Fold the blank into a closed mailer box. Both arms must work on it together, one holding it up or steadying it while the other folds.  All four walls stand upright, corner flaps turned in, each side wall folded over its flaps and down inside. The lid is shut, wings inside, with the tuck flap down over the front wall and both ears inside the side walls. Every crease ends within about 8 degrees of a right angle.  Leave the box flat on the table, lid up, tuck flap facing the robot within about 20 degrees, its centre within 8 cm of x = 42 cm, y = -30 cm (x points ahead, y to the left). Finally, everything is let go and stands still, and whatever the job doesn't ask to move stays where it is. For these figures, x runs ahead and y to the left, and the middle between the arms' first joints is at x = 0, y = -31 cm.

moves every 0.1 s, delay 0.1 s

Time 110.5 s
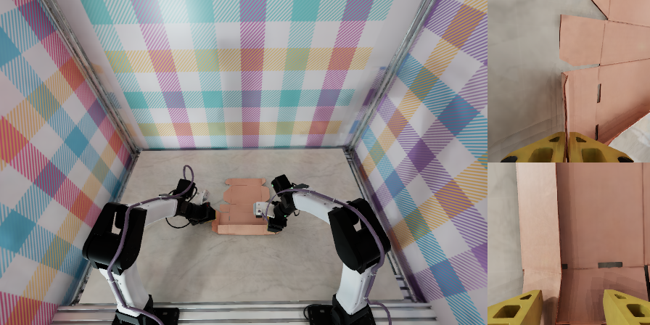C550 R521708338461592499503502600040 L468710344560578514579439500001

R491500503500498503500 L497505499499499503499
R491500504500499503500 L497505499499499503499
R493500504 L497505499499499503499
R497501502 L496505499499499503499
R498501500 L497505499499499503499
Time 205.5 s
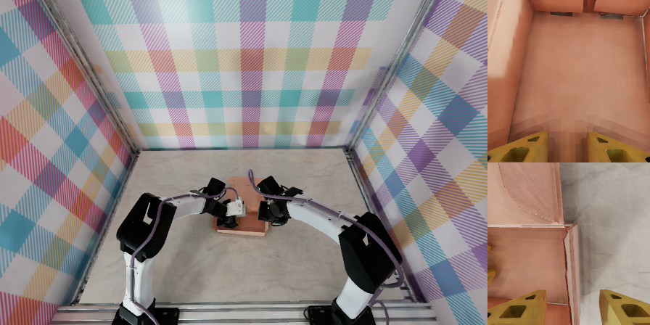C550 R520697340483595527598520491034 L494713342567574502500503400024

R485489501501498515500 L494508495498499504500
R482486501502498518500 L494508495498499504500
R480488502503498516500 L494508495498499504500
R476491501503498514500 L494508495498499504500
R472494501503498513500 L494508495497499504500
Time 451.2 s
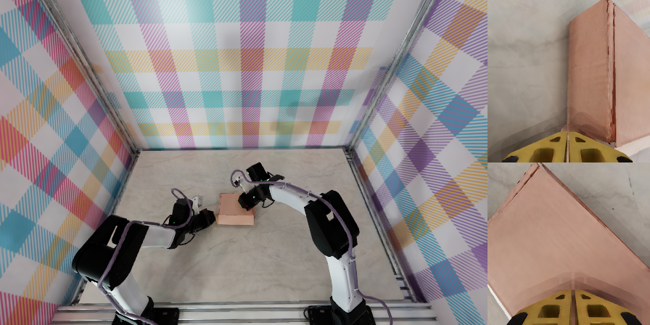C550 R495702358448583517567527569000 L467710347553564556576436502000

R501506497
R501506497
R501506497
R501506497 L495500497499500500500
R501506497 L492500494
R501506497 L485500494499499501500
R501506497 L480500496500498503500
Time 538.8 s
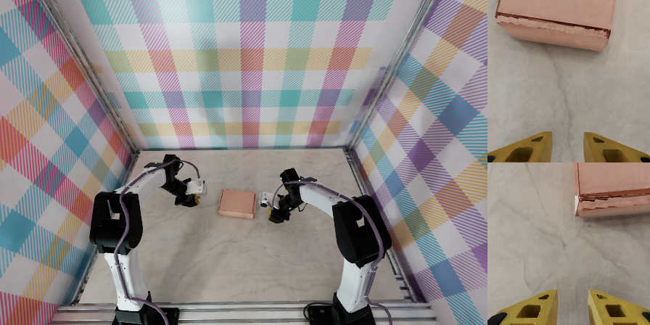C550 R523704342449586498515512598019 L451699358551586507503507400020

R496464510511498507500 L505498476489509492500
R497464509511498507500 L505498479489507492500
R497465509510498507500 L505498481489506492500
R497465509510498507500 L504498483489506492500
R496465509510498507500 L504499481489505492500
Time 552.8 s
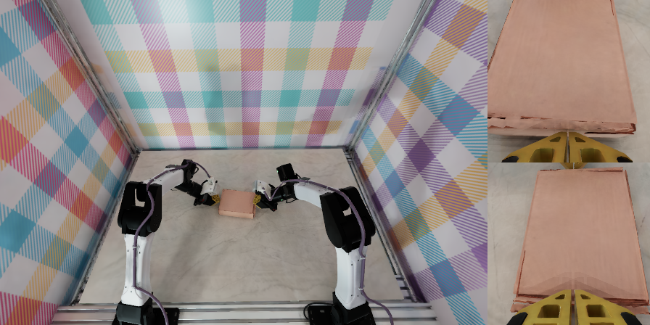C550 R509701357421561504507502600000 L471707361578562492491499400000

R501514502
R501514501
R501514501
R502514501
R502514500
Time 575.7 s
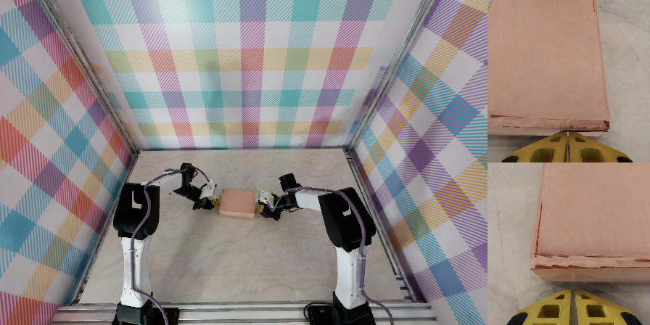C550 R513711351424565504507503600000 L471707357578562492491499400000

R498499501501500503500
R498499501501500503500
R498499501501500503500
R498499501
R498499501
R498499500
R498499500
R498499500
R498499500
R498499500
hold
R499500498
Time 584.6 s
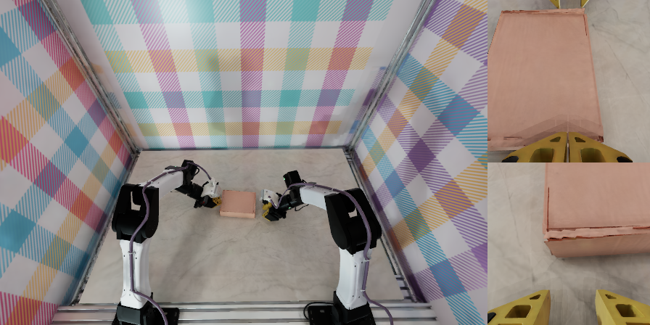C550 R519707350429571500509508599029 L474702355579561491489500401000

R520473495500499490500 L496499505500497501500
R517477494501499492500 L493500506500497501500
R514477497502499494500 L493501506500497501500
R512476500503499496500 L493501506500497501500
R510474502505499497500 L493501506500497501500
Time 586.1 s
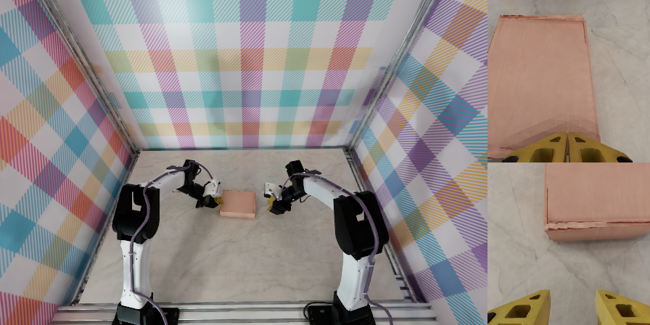C550 R523699351439579501508506600029 L476701355579561491490498401000

R507482499503499499500 L496501503
R507482499503499499500 L496501503
R507483500504499500500 L496501503
R507483500504499500500 L496501503
R507483499503499500500 L496501503
R507483499503499500500 L496501503
R507483499503499500500 L496501502
R506483499503500500500 L496501502
R506483499503500500500 L496501502
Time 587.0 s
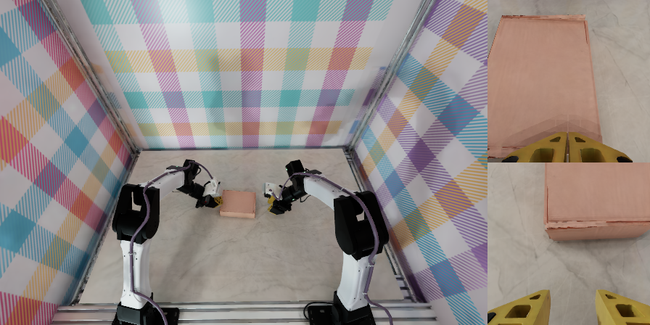C550 R523699351439579501508505600029 L475701355579561491490498400000

R506483499503500500500 L497501502
R506483499503500500500 L498501501
R506483499503500500500 L498501501
R506485499 L498501501
R504491499 L498501501
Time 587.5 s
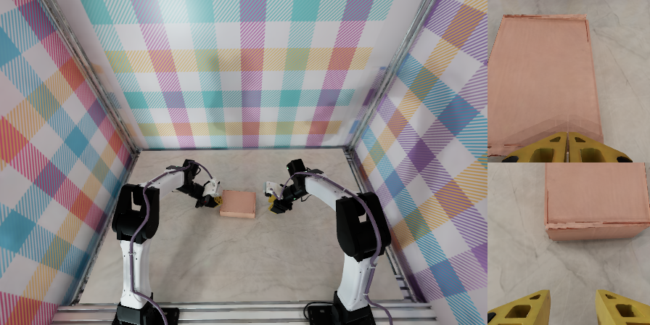C550 R524696351438579502508504600029 L475701355579561491490498400000

R502498498 L497501501
R501501498 L498501501
R501501499 L498501501
L497501501
L497501501
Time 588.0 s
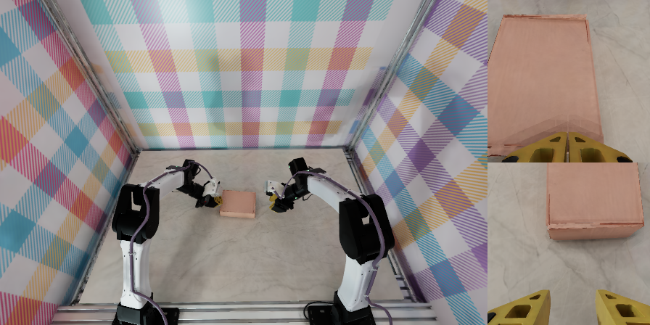C550 R525694351438579503508503600029 L475701355579561492490498400000

L498501501
L497502501
L497503502
L497505502
L497506502
L497508501
L497509501
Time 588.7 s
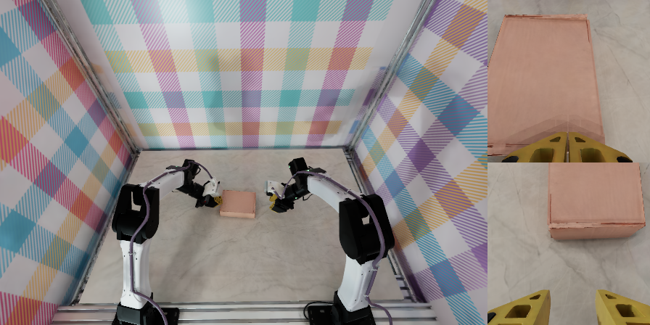C550 R525694351439579503508503600029 L475701356579561492491499400000

L497509500
L497509499
L496509498
L496509498
L496509497
L497509497
L497509497
L497509497
L497509497
L497509497
L497509497
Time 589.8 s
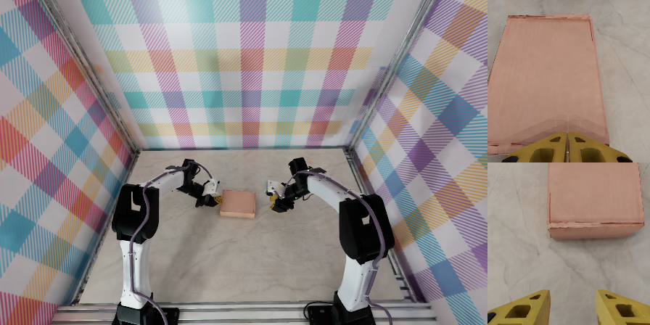C550 R525694351439579503508502600029 L475701357579561493491500400000

L497508498
L498507499
L499506499
L499506499
L499506499
L500506499
L500505499
L500505499
L499506499
L499506499
L499505499
L499505499
L500505499
L500505499
L499506499
L500506499
L500506499
L500507499
L500509499
L500509499
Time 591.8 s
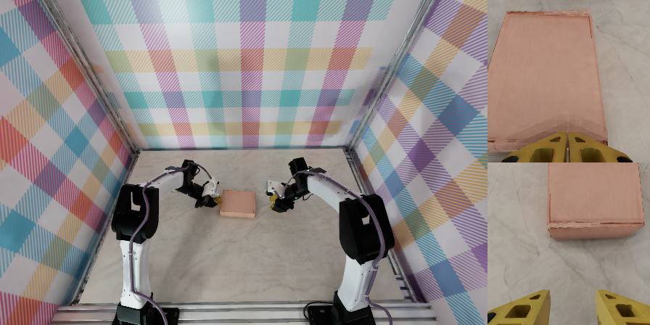C550 R525694351439579503508502600029 L474702356579561493491500400000

L500509498
L499509498
L499509498
L498508498
L498508499
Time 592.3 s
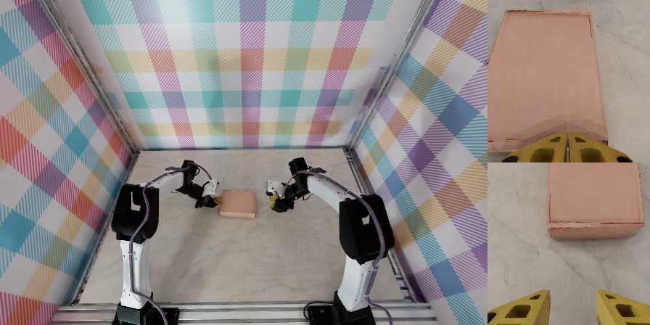C550 R525694351439579503508502600029 L474702356579561493491500400000

L497508499
L498507499
L498507499
L499507498
L499507498
L499507498
L499507499
L499507498
L499507498
L499507498
L499507498
L499507499
L499507498
L499507498
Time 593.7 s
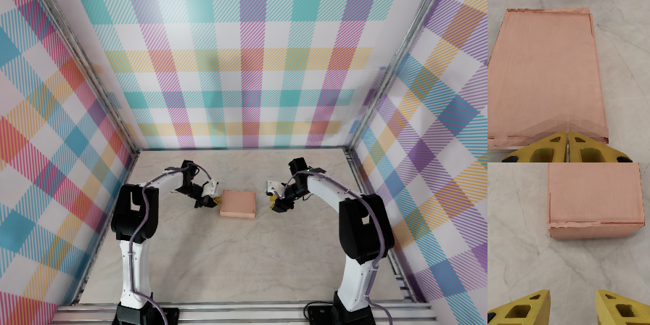C550 R525694351439579503508503600029 L474702356579561493491500400000

L499507499
L499507499
L499507498
L499506499
L499506499
L499506499
L499506499
L499506499
L499505499
L499503499
L500502499
L500502499
hold
L500502499
L500499499
L500495499
L502495499
L503496499
L503496499
L503495500
L503497500
L503499500
L503500500
L503502500
L503504500
L503505499
L503505499
L503505499
L503505499
L503505499
L503505499
L503505499
L503505499
L501505500
L501505500
L501505500
L501505500
L501505500
L500505500
L498504499
L497504499
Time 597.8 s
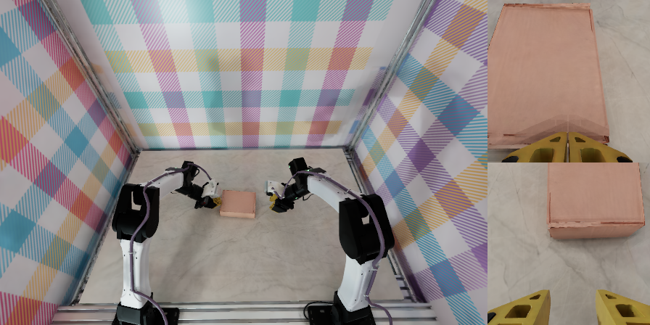C550 R525694351439579503508503600029 L474703356579561493491499400000

L497504500
L496504500
L496504499
L497504500
L497504500
L497503500
L497503500
L497503500
L497503500
L497504500
L497504500
L497503500
L497503500
L496503500
L495503499
L495503499
L494503500
L494503500
L494503500
L495502499
L497496500
L498491501
L498490501
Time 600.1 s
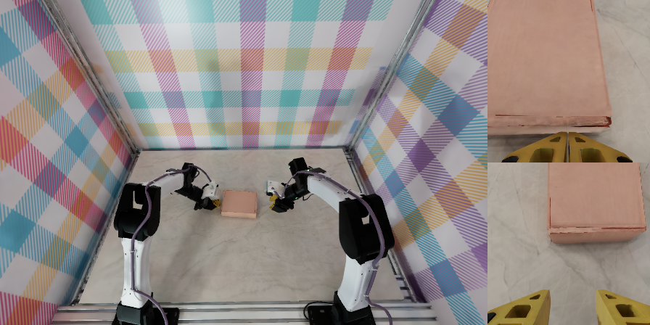C550 R525694351439579503508503600029 L473707356578562492491498400000

L499490501
L499490501
L499490501
L499490501
L499490501
L499490501
L499490501
L500490501
L501491501
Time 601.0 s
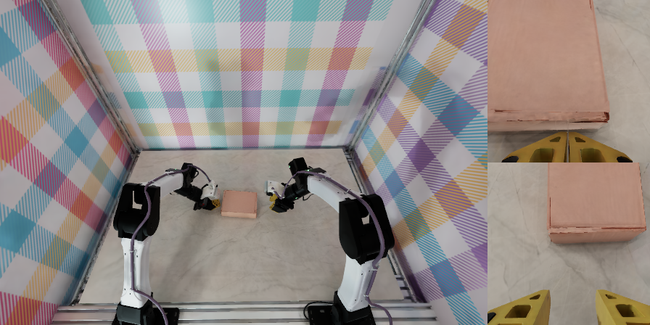C550 R525694351439579503508503600029 L472707356578562491491497400000

L502491502
L502491502
L502491502
L502491502
L502491502
L502491502
L502491502
L502491502
L502492501
L502493501
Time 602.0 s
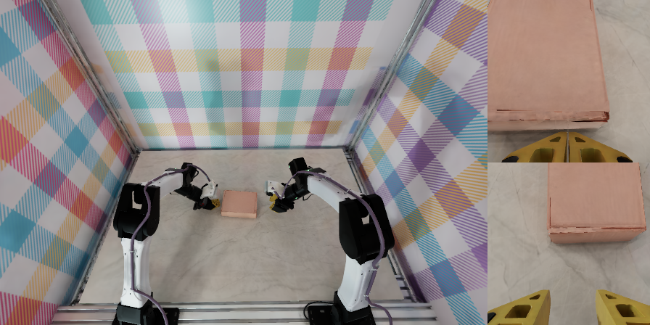C550 R525694351439579503508503600029 L472706356578562491491497400000

L502493500
L502493500
L498489498
L494484496499500499500
L492480500502500499500
L490478506505500499500
L495482506503494501520
L501488504499487503520
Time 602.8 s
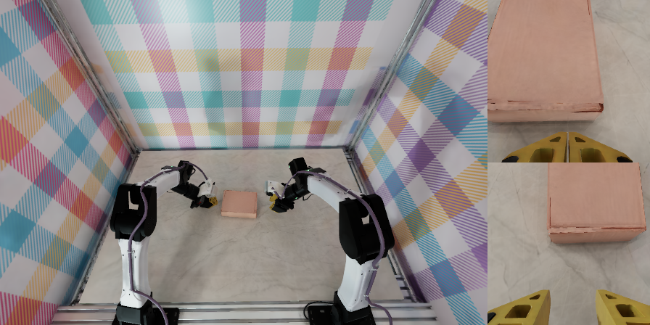C550 R525694351439579503508503600029 L469703357578562493492499400002

L504493502496480506514
L505500504494476508500
L505504508494474510500
L507506509494474511500
L506506508494473511500
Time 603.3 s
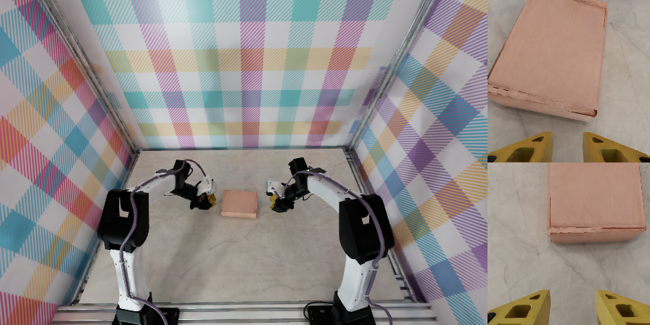C550 R525694351439579503508503600029 L469699355574567504514490402019

L505505508494472511500
L503505507493471510500
L503504507493471510500
L503504507494471510500
L503504507494471511500
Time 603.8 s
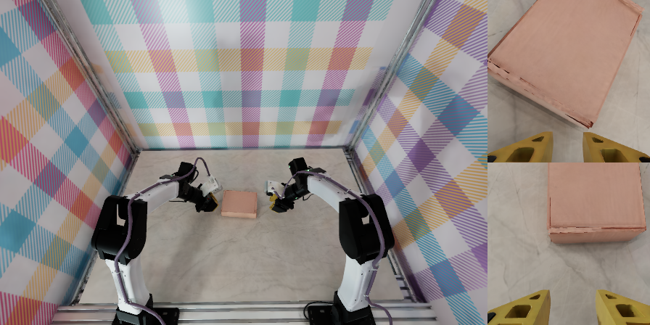C550 R525694351439579503508503600029 L471700354563576514544480412019

L502504506494471511500
L501503506495471511500
L500503505495471511500
L500503504495471511500
L500503503494471511500
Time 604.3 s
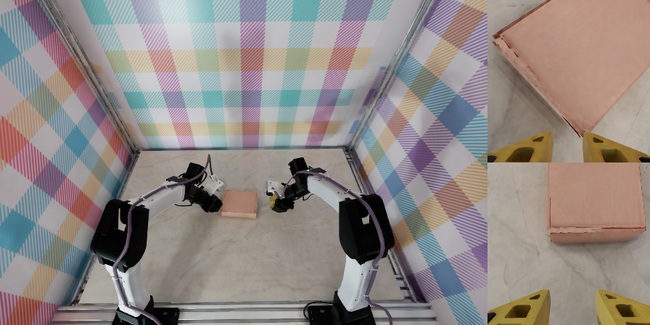C550 R525694351439579503508503600029 L473700354548585520569477432019

L499502502494470511500
L499500503494470511500
L499497505495471511500
L500496506495471512500
L499500504495471512500
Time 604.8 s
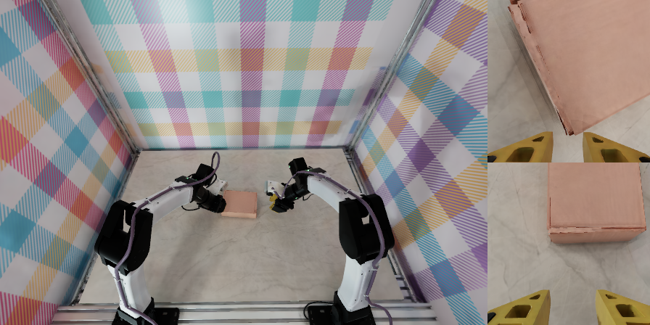C550 R525694351439579503508503600029 L474700352533592521588478458019

L500504503494472512500
L500510502494474511500
L499514503494478510500
L499514505497484507500
L500513507500490505500
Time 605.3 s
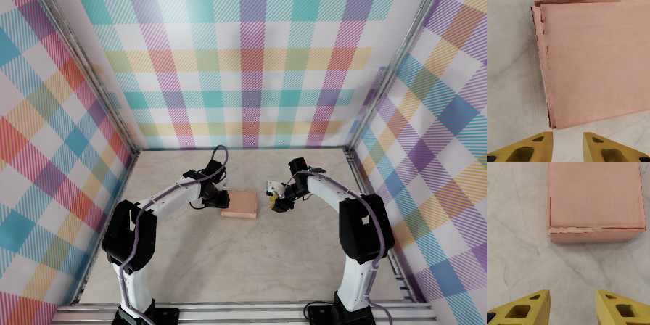C550 R525694351439579503508503600029 L477697353522595521597482482019

L500512507502493505500
L500511508503496505500
L500511507503497505500
L500511507503497505500
L500511507502497505500
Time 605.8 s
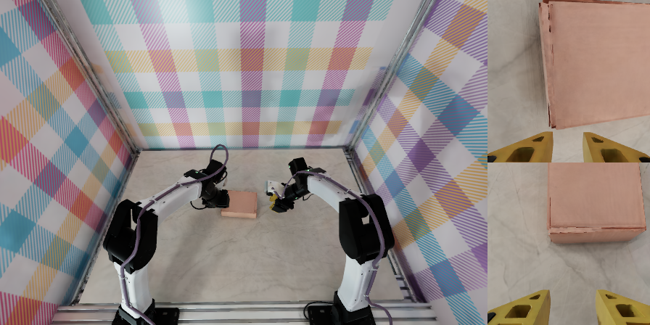C550 R525694351439579503508503600029 L477697353520596520598482488019

L500512507502497505500
L500511507503497505500
L500512507503497505500
L500512506503498505500
L500512506502498505500
L500512506502498506500
L500512506502498506500
L500512506503498505500
L500512506503498505500
L500513506503498505500
L499513505502498506500
L499513505502498506500
L499513505502498506500
L500513505502498505500
L500513506502498505500
L499511505502498505500
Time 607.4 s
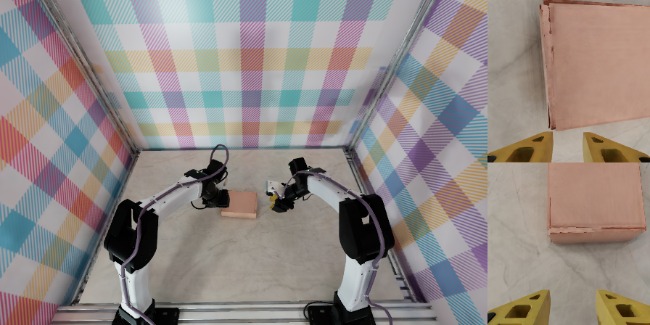C550 R525694351439579503508503600029 L477698353520596520598482489019

L499509506503498504500
L499508506503498504500
L500508505502498504500
L500508505502498504500
L501509507503498503500
L501510508503498503500
L502512509503498503500
L503513510503498503500
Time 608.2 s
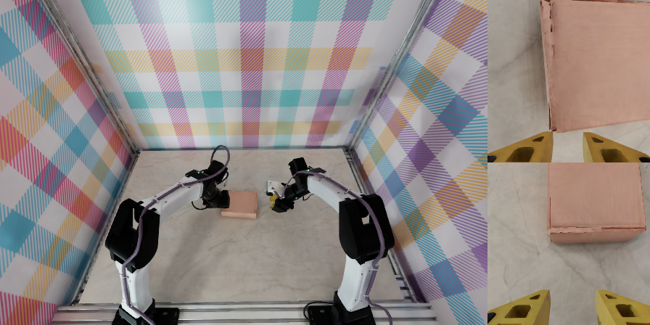C550 R525694351439579503508503600029 L477699353519596520598483489019

L503513511503498503500
L504512513504498503500
L504508513505498502500
L504506512505498502500
L504505512505498502500
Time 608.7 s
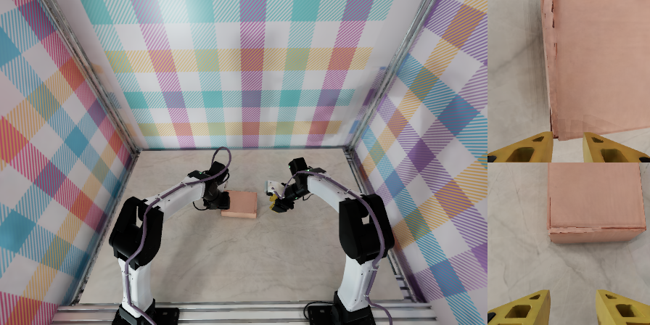C550 R525694351439579503508503600029 L477701353517597518598484490019

L504505512505499502500
L504505512505499502500
L503505511505499502500
L503505511505499502500
L503505511505499502500
L503505511505499502500
L503505511505499502500
L503505511505499502500
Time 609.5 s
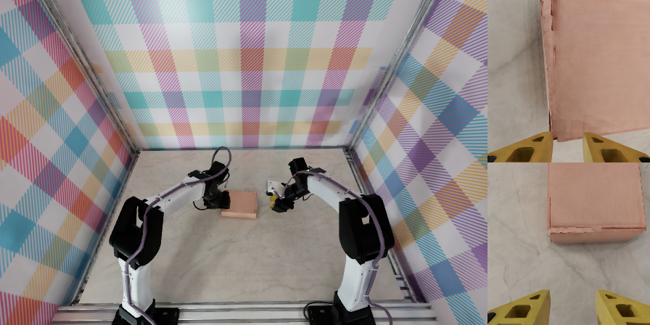C550 R525694351439579503508503600029 L477701353517597518598484490019

L503505510505499502500
L502502508504499501500
L501500506503499500500
L500500504
L500500503
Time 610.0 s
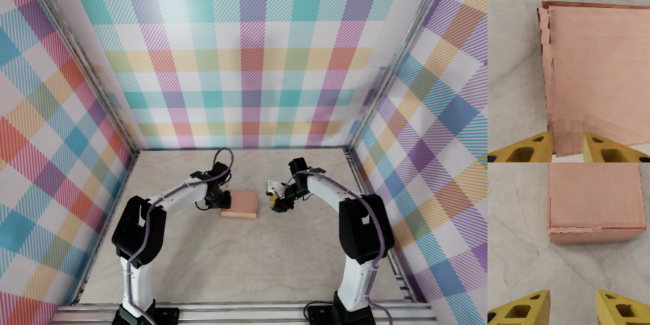C550 R525694351439579503508503600029 L477703355516596522598486489019

L500500502
hold
hold
hold
hold
hold
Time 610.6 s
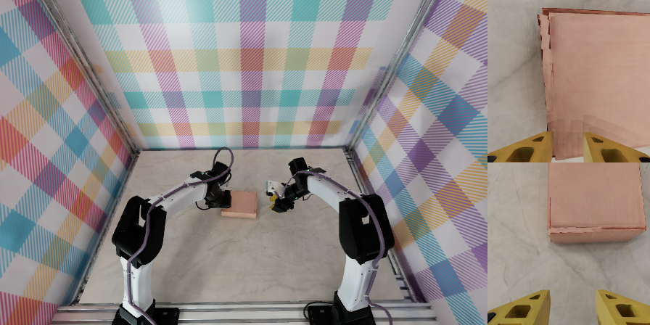C550 R525694351439579503508503600029 L478702356516596523598486490019

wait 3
L500502500
L500504500
L500506500
L500508499
L500508498
L499508497
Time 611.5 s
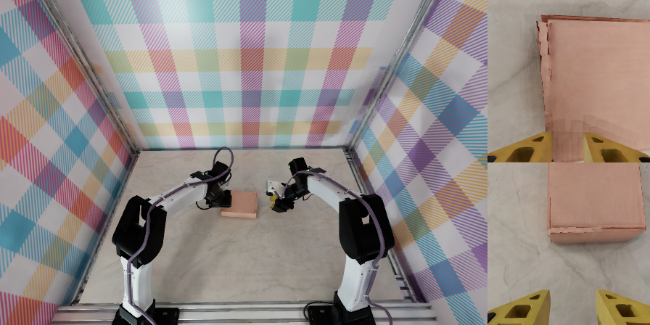C550 R525694351439579503508503600029 L478702357516596524598486490019

L498508496
L498508495
L498508495
L498508494497500502500
L498508494497500502500
L498508494
L498507495
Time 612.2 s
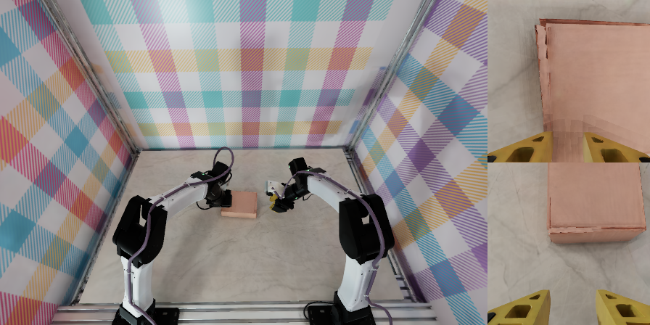C550 R525694351439579503508503600029 L478703357517596525598486490019

L497506495
L497506495
L497505495
L497506495
L497506495
L497506495
L497505495
L497506495
L497505495
L497505495
L498505495
L498505495
L498505495
L497505495
L498505495
L498505495
L498504495
L497504495
L497504495
L498505496
L498506496
L498507496
L498507496
L498506496
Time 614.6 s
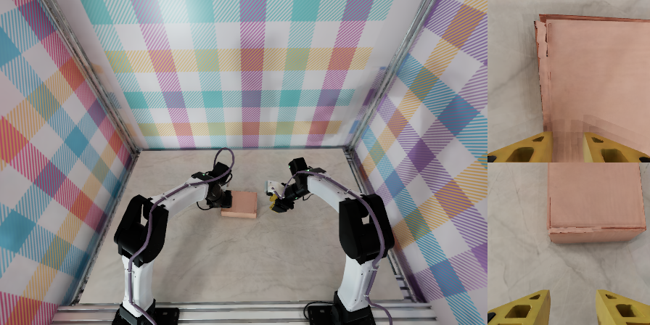C550 R525694351439579503508503600029 L478704357516596524599486490019

L498506496
L498506496
L498506495
L498506496
L498505496
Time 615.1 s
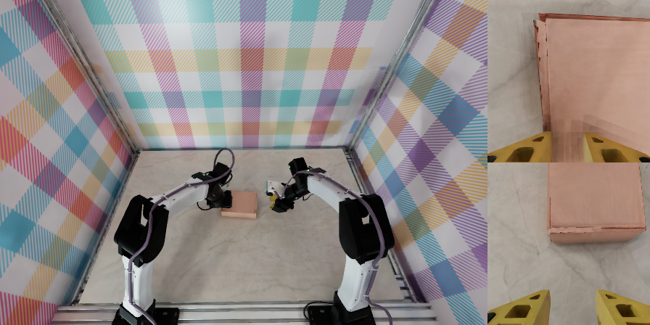C550 R525694351439579503508503600029 L478704357516596524599486490019

L498505496
L498505496
L498505496
L498505496
L498505496
L498505496
L498505496499500501507
L498505496499500500507
L497505496
L495505496
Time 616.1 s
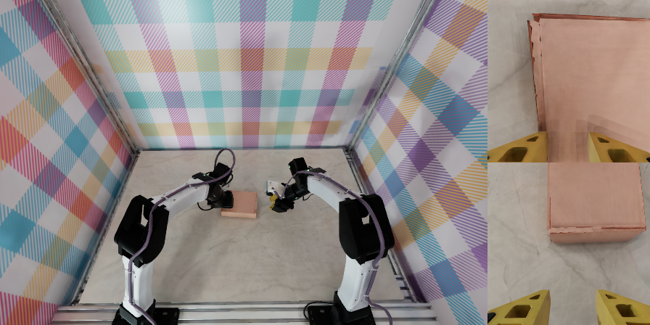C550 R525694351439579503508503600029 L479704357516596524598486489025

L495505496
L495505496
L495505496
L495505496
L495505496
L495505496
L495505496
L495505496
L495505496
L495505496
L495506496
L495505496
L495504496498499501505
L494504496497499501505
L494504496
L494504496497499501500
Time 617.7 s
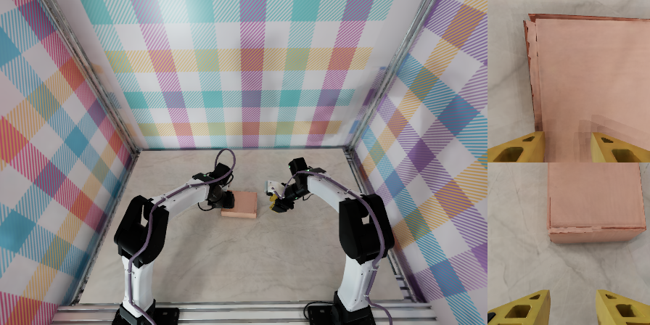C550 R525694351439579503508503600029 L480704357517595525598485489029

L495504495497500501500
L495504495497500501500
L495504495
L494504495497500501500
L494504496497500501500
L495504495497500501500
L495504495497500501500
L495504495497500501500
L494504495497500501500
L494503495497500501500
L493503495497500501500
L493503495497500501500
L492503495497500501500
L492502496497499501500
L492502496497500501500
L492502496497500501500
L492503496497499501500
L492502496497500501500
L492502496497500501500
L492502496497500501500
L492503496497500501500
L492502496497500501500
L492502496497500501500
L492502496497500501500
L492503495497500501506
L492502496497500501506
L492503496497499501500
L491503496497499502500
L491503496497499502500
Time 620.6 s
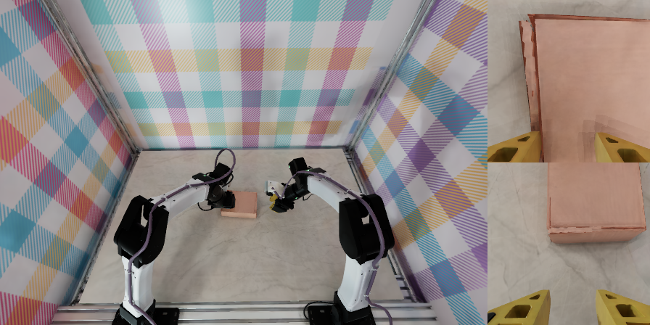C550 R525694351439579503508503600029 L480704357517595525598485489035

L491503496497500502500
L491503496497500502500
L491503496497499502500
L491503496497499502500
L491503496497499502500
L492503496497500502500
L491503496497500502500
L491503496497499502500
L492503496497499502500
L491503496497499502500
L491503496497500502500
L493503496497500502500
L494502496497499502500
L496502496497499502500
L498501497497500502500
L497501497497499502500
L495501497497499502500
L495498498497499502500
L495494497497499502500
L495490497497499502500
L495487497497499502500
L496483498497499501500
L498479502
L502479505501500498500
L504481507502500497500
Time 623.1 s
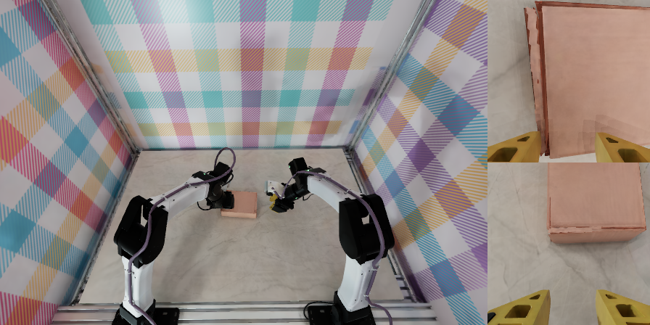C550 R525694351439579503508503600029 L479702355515596522599487490035

L501483506504507495500
L499481507506515493500
L497481506508521492500
L494478506510525490500
L493472507512527488500
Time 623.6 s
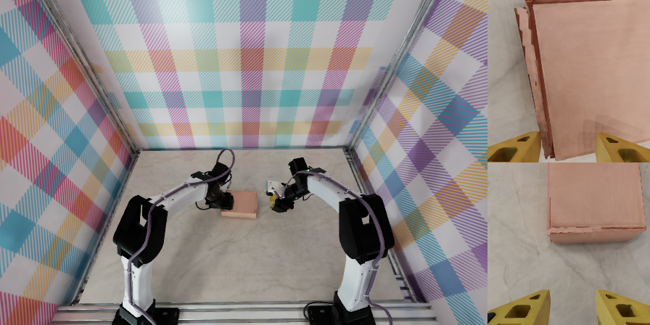C550 R525694351439579503508503600029 L477704355517596520597487479035

L496465509514528487500
L499463510515529486500
L500465509515530486500
L499468507514530487500
L497470505514530487500
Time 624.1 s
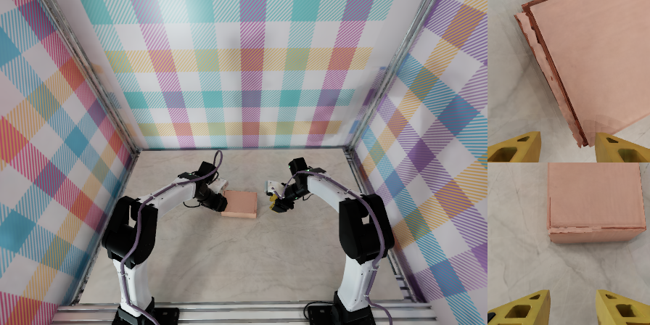C550 R525694351439579503508503600029 L473703355529594519587482454035

L497470504514530487500
L497470504514530486500
L497470503514529486500
L496472501513529486500
L496474499512529487500
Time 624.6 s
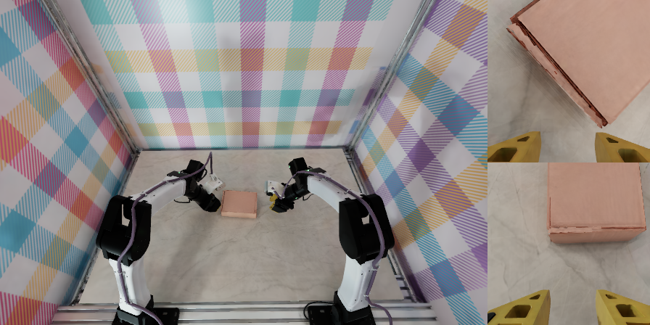C550 R525694351439579503508503600029 L468702356544589515565481427035

L495477497511530487500
L495479496510530488500
L495482497509530488500
L495484497508529487500
L495486495507529487500
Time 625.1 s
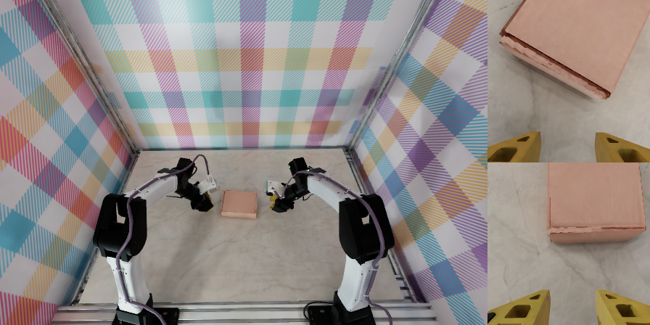C550 R525694351439579503508503600029 L464700356553584511540486410035

L494485495507528487500
L494484495507527488500
L497483495506521489500
L498483495505519489500
L498483495505519489500
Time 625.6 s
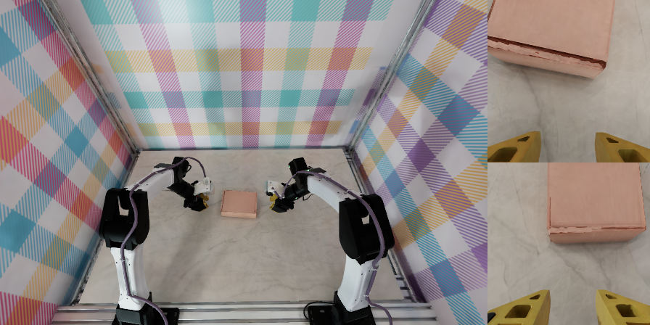C550 R525694351439579503508503600029 L460702356560580499508493401035

L497483498504518489500
L498484499504513490500
L500483500503508491500
L502482498501504491500
L503482499500502491500
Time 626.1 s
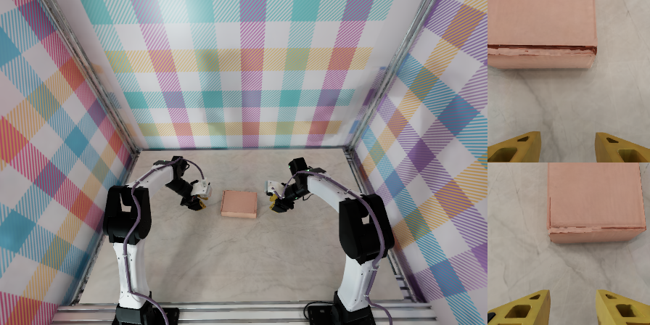C550 R525694351439579503508503600029 L458702356561579494491500400035

L503482499499501492500
L503482499498500492500
L503482499498500492500
L503482499498500492500
L503483498498500492500
L503483498498500492500
L503483498498499492500
L503483498498499492500
L503483498498499492500
L503483498498499492500
L503483498498499492500
